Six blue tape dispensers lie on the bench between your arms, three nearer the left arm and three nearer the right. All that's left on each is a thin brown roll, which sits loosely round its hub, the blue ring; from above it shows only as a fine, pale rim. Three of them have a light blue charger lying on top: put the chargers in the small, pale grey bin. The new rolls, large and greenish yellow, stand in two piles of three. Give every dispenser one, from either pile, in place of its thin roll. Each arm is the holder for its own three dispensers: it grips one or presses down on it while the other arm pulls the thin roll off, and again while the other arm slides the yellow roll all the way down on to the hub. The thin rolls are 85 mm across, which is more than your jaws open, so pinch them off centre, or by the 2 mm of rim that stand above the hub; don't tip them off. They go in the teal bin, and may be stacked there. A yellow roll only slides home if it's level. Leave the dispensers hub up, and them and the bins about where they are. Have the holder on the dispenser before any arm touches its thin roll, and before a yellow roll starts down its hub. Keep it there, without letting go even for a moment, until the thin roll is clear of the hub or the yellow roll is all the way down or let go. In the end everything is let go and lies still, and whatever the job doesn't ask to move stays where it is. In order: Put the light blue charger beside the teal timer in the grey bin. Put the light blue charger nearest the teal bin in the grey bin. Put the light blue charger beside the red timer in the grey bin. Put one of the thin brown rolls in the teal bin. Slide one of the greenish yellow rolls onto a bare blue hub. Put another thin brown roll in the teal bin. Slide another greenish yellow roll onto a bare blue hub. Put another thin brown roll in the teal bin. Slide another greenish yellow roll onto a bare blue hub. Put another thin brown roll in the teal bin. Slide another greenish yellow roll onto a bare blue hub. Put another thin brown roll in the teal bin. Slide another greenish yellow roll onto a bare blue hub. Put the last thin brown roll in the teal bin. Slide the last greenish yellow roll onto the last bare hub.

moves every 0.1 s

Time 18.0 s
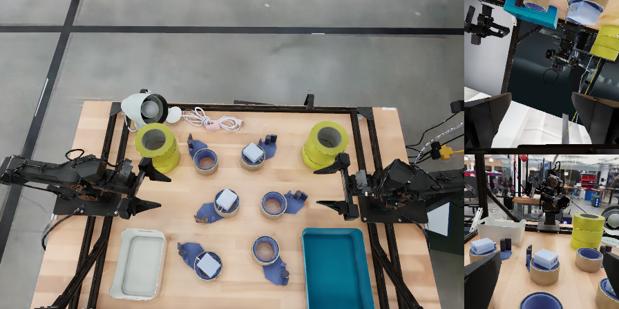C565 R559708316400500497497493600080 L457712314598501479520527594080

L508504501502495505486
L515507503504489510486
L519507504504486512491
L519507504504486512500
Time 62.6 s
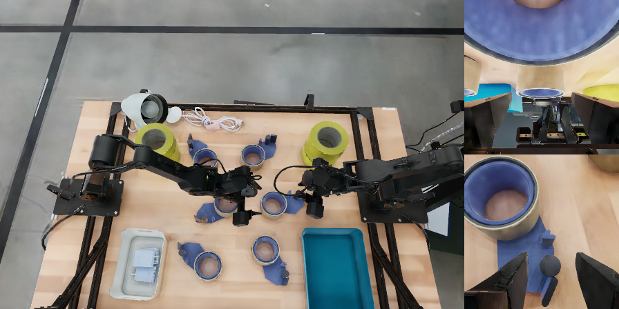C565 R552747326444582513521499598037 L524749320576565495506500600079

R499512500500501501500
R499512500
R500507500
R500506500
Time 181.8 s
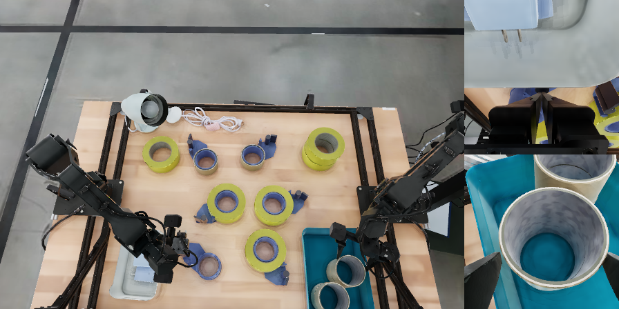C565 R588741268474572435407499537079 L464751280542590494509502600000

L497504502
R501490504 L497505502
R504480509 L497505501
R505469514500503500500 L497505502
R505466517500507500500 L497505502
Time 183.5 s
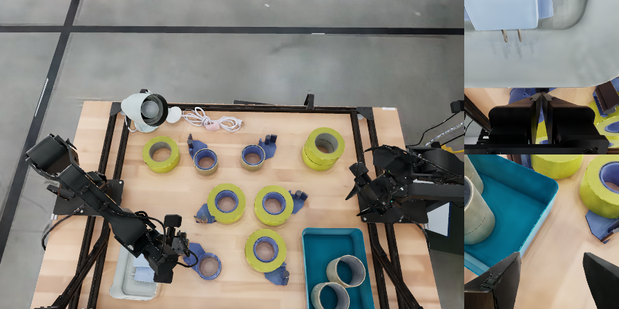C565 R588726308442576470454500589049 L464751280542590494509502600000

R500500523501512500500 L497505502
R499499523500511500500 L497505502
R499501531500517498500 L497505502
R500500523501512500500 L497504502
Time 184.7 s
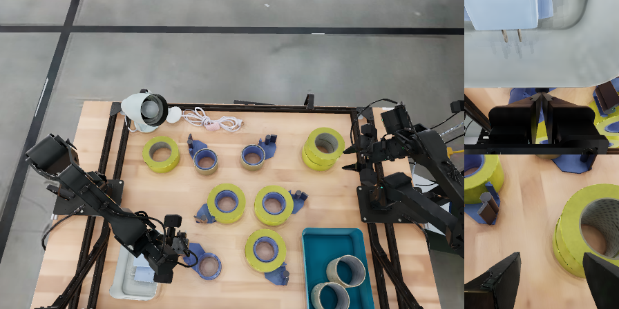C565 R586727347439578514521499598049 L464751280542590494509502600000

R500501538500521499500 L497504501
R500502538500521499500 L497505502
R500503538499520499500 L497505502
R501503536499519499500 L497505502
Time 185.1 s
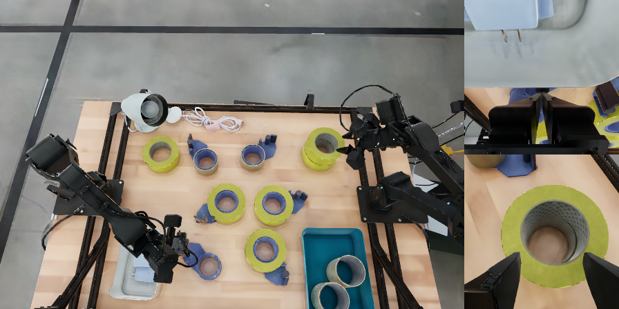C565 R586729362447580529548499588049 L464751280542590494509502600000

R500502523499512500500 L496505502
R500503519500510500500 L496505502
R500504519500510500500 L497505502
R501504519500511500500 L497505502
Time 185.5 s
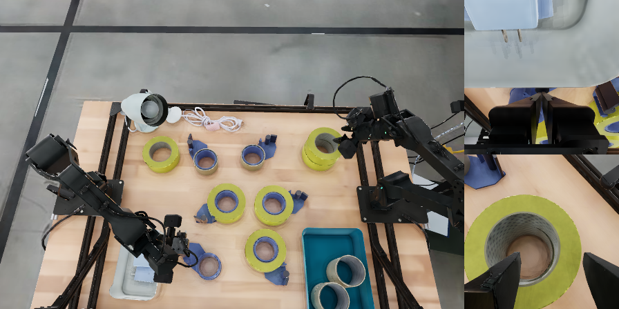C565 R586730371453581536561500579049 L464751280542590494509502600000

R501504516500509499500 L497505502
R500502509500505499500 L497505502
R500504505500504500500 L497504502
R500505505500504500500 L497505502
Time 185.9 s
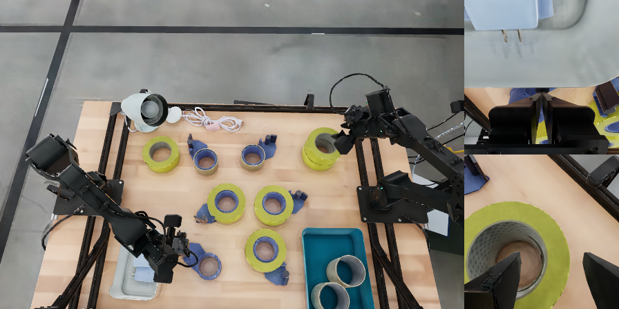C565 R586732375457581540567499574049 L464751280542590494509502600000

R500507505499505500500 L497505502
R500505504499504500500 L497505502
R500504503500503500500 L497505502
R500504503500503500500 L496505502
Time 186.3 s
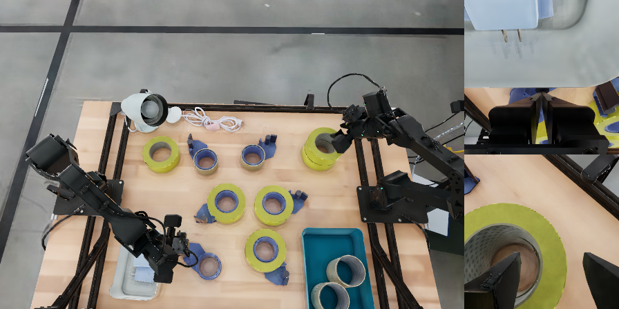C565 R586734376459581541571500571049 L464751280542590494509502600000

R500504503 L497505501
R500504504500503500500 L497505502
R500502503 L497505502
R500502501 L497505501
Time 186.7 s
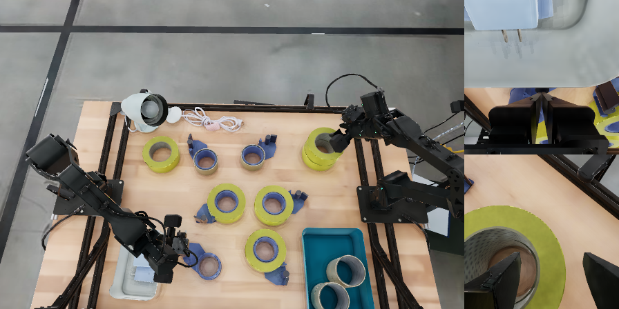C565 R586735378460581543573500569049 L464751280542590494509502600000

L497505502
L497505502
L496505501
L497505502
L497505502
L497505502
L497505501
L497505502
L497504502
L497505502
L497505502
L497505502
R500507500 L496505502
R500515500 L497505502
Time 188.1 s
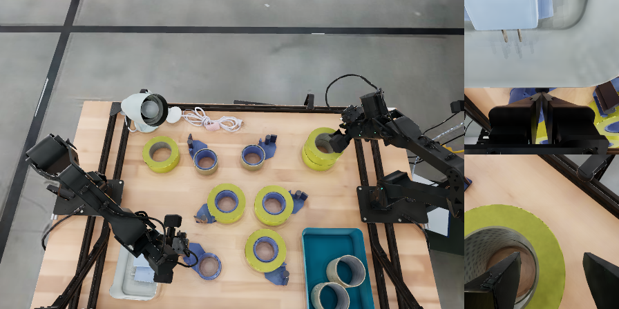C565 R586737378460581543573500568049 L464751280542590494509502600000

R499519499 L497505502
R499517500 L496505502
R500511500 L497505501
R500504499 L496505502
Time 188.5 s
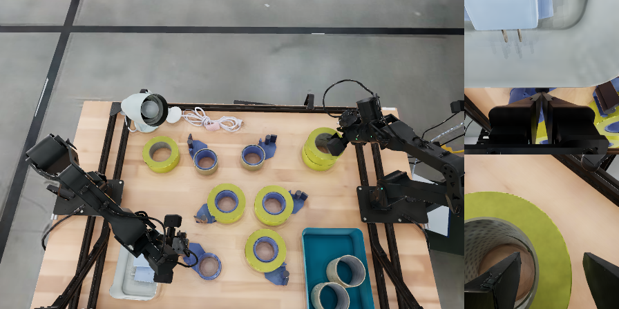C565 R586742378460581543573499568049 L464751280542590494509502600000

L497505502
R500501499499500500460 L497505502
R501501500499500500460 L497505502
R500500500500500500463 L497505502
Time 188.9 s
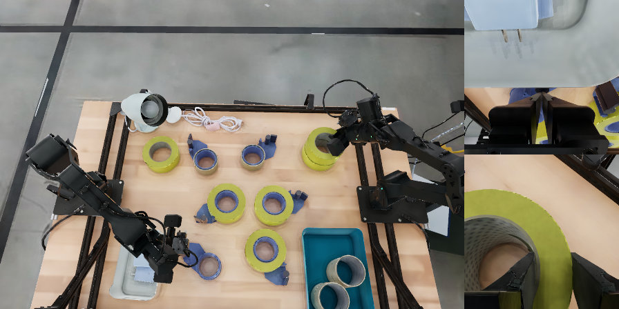C565 R586742378460581542573500568026 L464751280542590494509502600000

R500500500500500499475 L497505502
R500500500500500500475 L497505502
R500501500500500500475 L497505502
R500495499 L496505502
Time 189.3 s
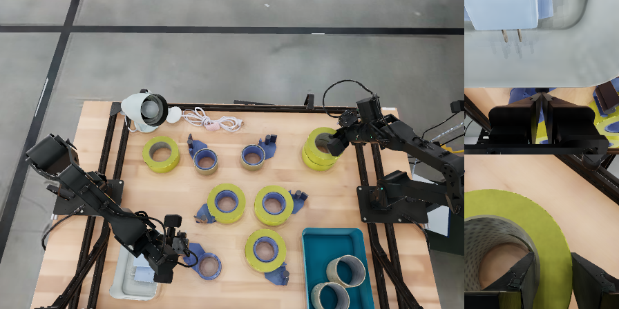C565 R586742378461582542573500568026 L464751280542590494509502600000

R500488499 L496505501
R500483501 L497505502
R500482501 L497505502
R499488501 L497505502
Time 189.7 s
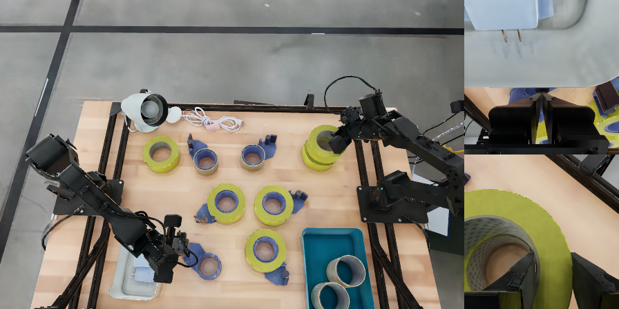C565 R586737377461582542573499569026 L464751280542590494509502600000

R500495501 L497505502
R500499502 L497505502
R500499502 L497504501
R499498501 L497505502
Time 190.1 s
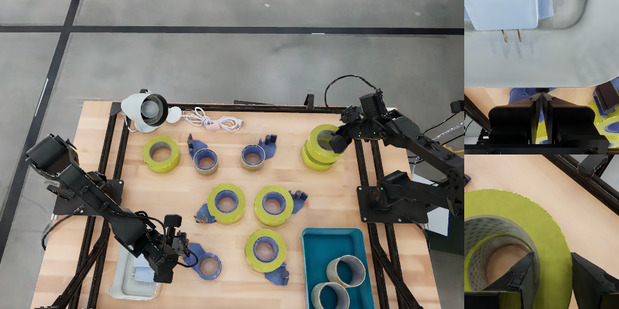C565 R586737377461582542573499568026 L464751280542590494509502600000

R499498501 L497505502
L497505502
L497505502
L497505502
L497504502
L496505502
L497505502
L497505501
L497504501
L497505502
R491500492499499500490 L497505502
R482501484499498500490 L496505501
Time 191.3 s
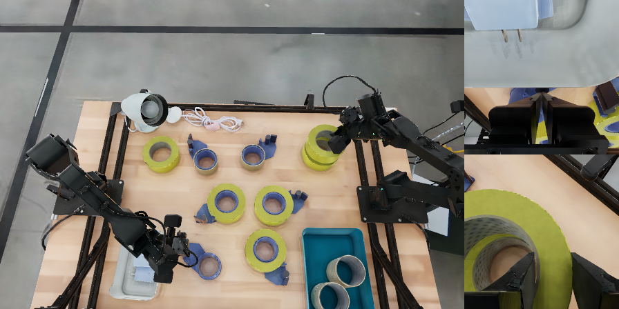C565 R584736376460582542572499569026 L464751280542590494509502600000

R475500478500497501490 L497505502
R474501475500497501490 L497505502
R474501475500496500490 L497505502
R474500475500496500490 L496505501
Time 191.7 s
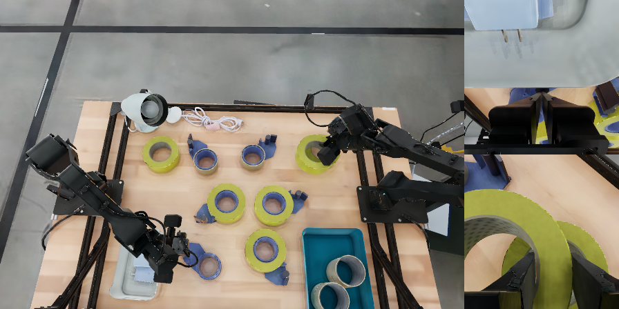C565 R573736366458582540568500573026 L464751280542590494509502600000

R474500475499497500490 L497505502
R473499475500497500490 L497505502
R473499475500497500490 L497505502
R473500475500497500490 L497505502
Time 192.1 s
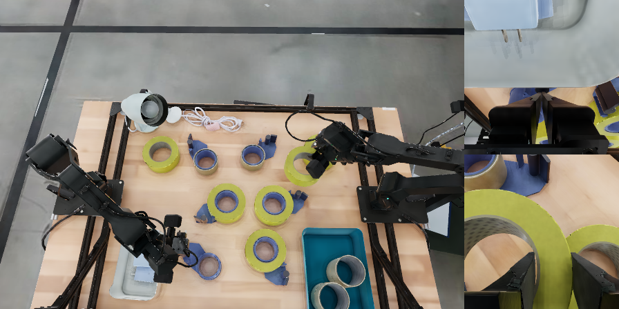C565 R563736356456582537565500576026 L464751280542590494509502600000

R473498476500497501490 L496505501
R473499476500497501490 L497505502
R473499475500496500490 L497505502
R473499476500496500490 L496505501
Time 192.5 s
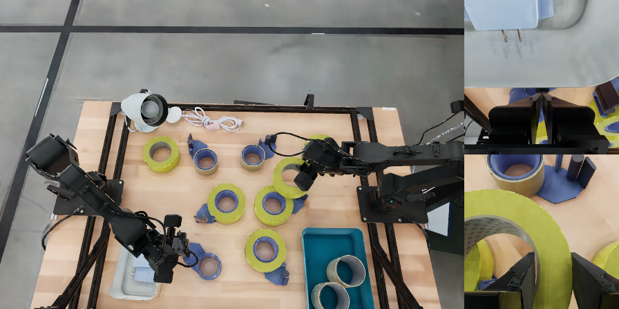C565 R552736346454582535561500579026 L464751280542590494509502600000

R473498475500497500490 L497504501
R473498476500497500490 L497505502
R473498475500497500490 L497505502
R473498476500497500490 L497505502
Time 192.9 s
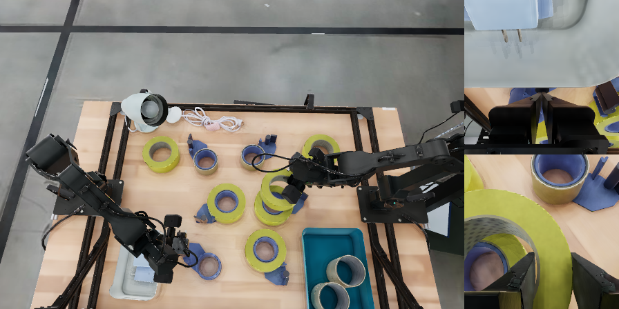C565 R541735336453582533557500582026 L464751280542590494509502600000

R473497475500497501490 L496505502
R474498476500496500490 L497505502
R474498476500496500490 L497505502
R473498475500496500490 L496505502
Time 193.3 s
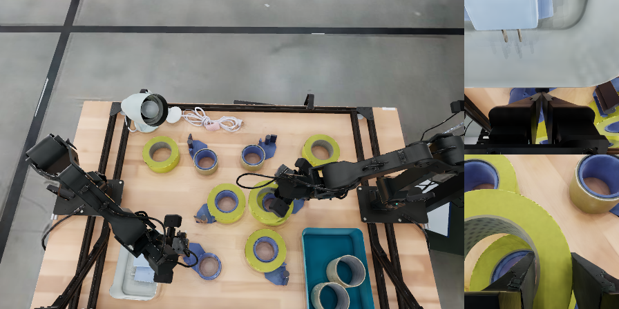C565 R530735326451582530553500585026 L464751280542590494509502600000

R474498476500497500490 L497504501
R473498476500497500490 L497505502
R473497476500497500490 L497504501
R473498476500497500490 L497505502
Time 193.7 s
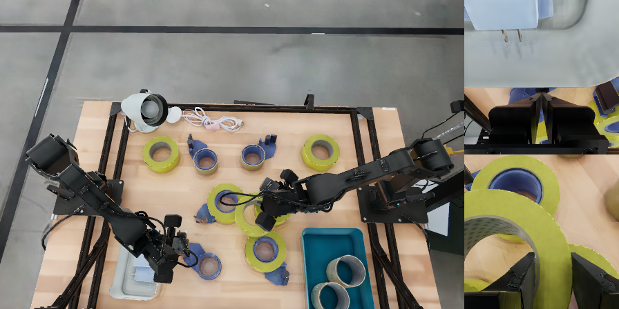C565 R519734316450582528549500587026 L464751280542590494509502600000

R474498475500496501490 L497505502
R473497475501496501490 L497505502
R473497476501497500490 L496505501
R473497476500497500490 L497504502
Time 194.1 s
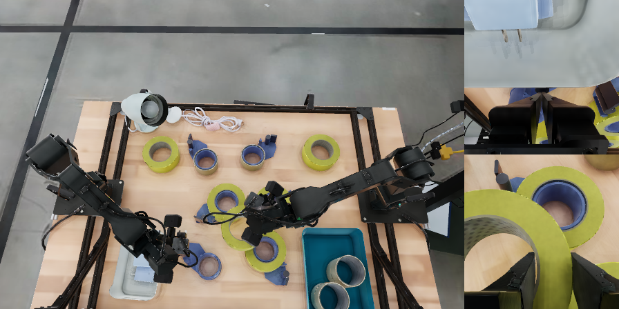C565 R509734306448582526544500590026 L464751280542590494509502600000

R473498475500497500490 L497505502
R474498476500496500490 L496506502
R474499476500496500490 L497505502
R473499475500496501490 L497505502
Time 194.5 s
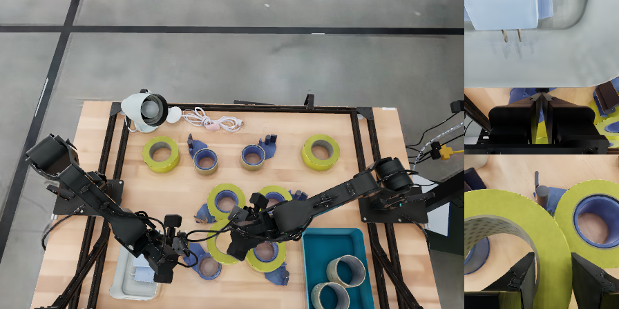C565 R498734296447582523540500592026 L464751280542590494509502600000

R473499475500497501490 L497505502
R476500478501497500490 L496505501
R480502482 L497505502
R484503486501498500490 L497505502
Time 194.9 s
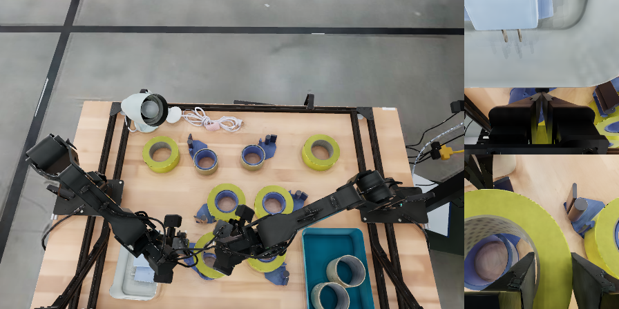C565 R489735287446582521537500593026 L464751280542590494509502600000

R487502488 L497505502
R489500491500498501490 L496505502
R493500495 L496505502
R496503497 L497505502
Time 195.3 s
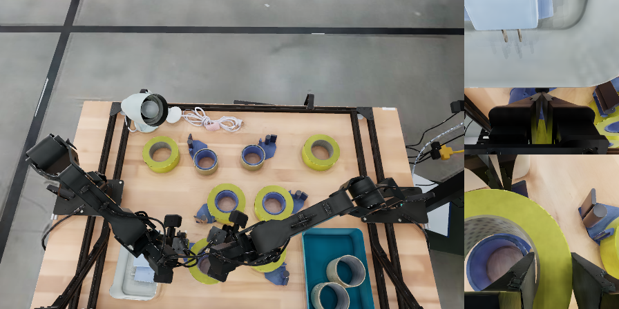C565 R485736284445581520534500594026 L464751280542590494509502600000

R496504497 L497505502
R496504497500499500490 L497505502
R497504497 L497505502
R497502498 L497505502
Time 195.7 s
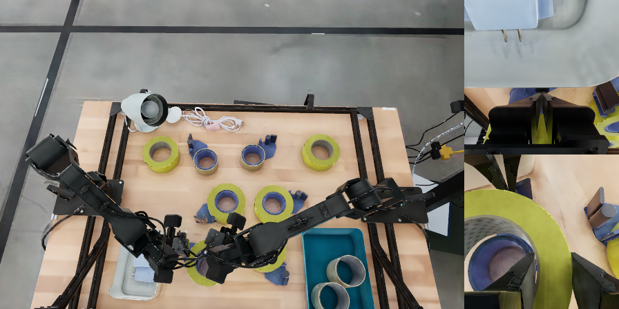C565 R484738283446582519534500594026 L464751280542590494509502600000

R497504498 L496506502
R498504498 L497505502
R498502498501499500490 L497505502
L497504502
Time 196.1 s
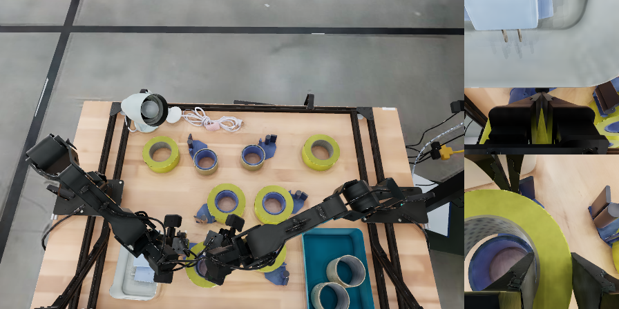C565 R483740282445582519533500594026 L464751280542590494509502600000

L496505502
L497505502
L497505502
L496505502
L496505502
L497505501
L497505502
L496505503
L497505502
L497505502
L496505502
L497504502
L496505502
L497505501
R500503500499500500490 L497505502
R499504499 L497505502
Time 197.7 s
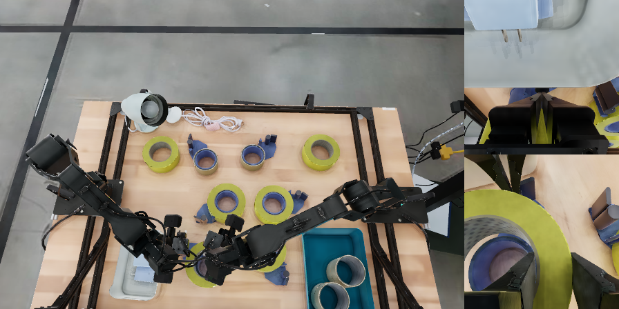C565 R483740282445581519533500594026 L464751280542590494509502600000

R500509499 L496505502
R500514500 L496505502
R500510500 L496505502
R500509500 L497505502
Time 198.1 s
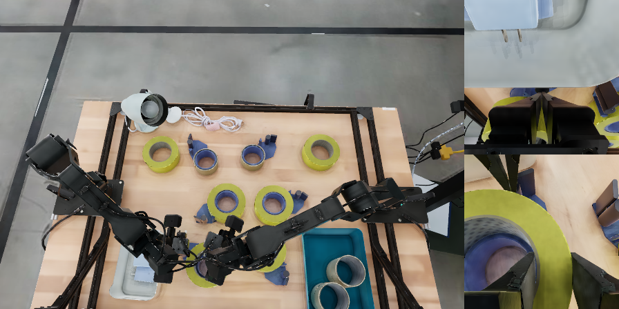C565 R483743282445581519533500594026 L464751280542590494509502600000

R500509500 L498504501
R500510500 L497505502
R500507500 L497504501
R500506500 L496506502
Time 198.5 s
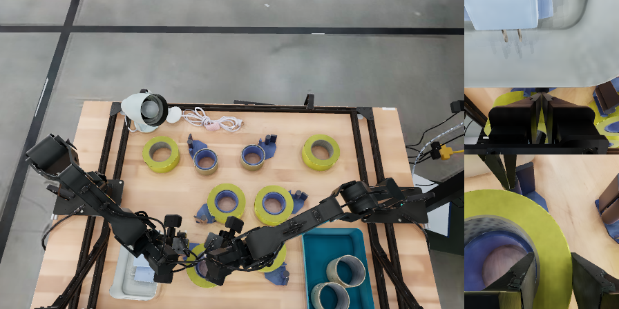C565 R483746282445581519533500594026 L464751280542590494509502600000

R500506500 L497505501
R500507500 L497505502
R500507501 L497505502
R501507500 L497505502
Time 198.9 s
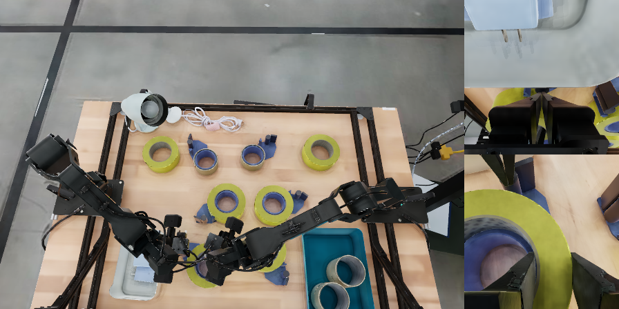C565 R483748282445581519533500594026 L464751280542590494509502600000

R501506499 L496505502
R500503500 L497505502
R500503500 L497505502
R500502500 L497505502
L497504502
L496505502
L497505502
L496505501
L496505501
L497505502
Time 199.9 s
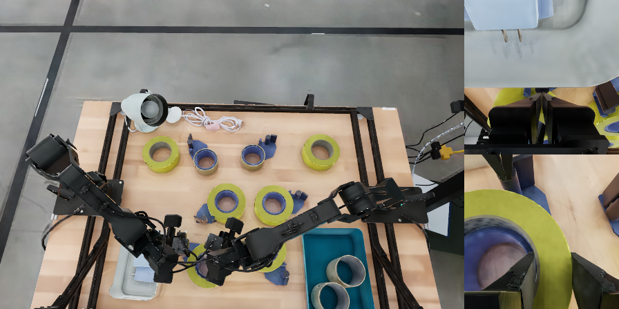C565 R483749282445582519533500594026 L464751280542590494509502600000

L497505502
L497505502
L496505501
L497505502
L497505502
R500500500499500500514 L497505502
R500500500499500500511 L497505502
R500500499500500501509 L497505502
L497505502
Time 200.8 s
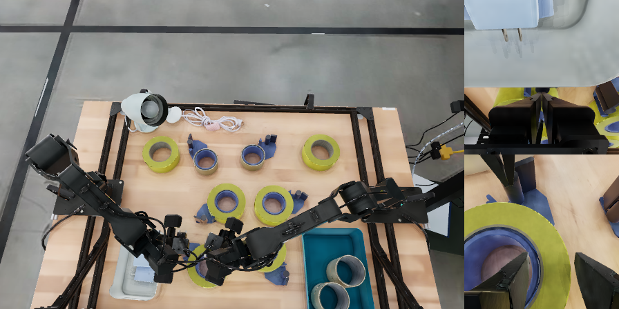C565 R483748282444581518533501594036 L465751280543590494509502600000

L496504502
L496505502
L497505502
L496505502
R501492501 L496505502
R501483501 L496505501
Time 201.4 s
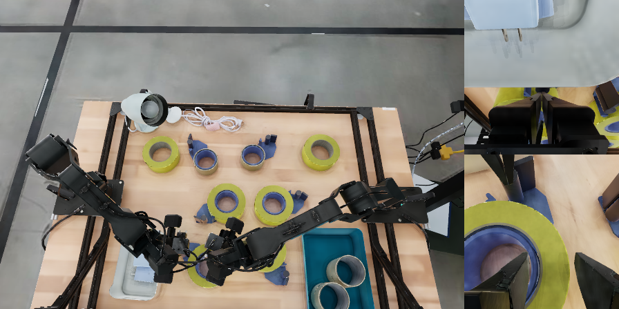C565 R483747282444581519533501594036 L465751280543590494509502600000

R504482508500497500500 L497496502
R507485516500496500500 L497485502
R512492527501495500500 L500481505501499500500
R515496531501494500500 L504481506
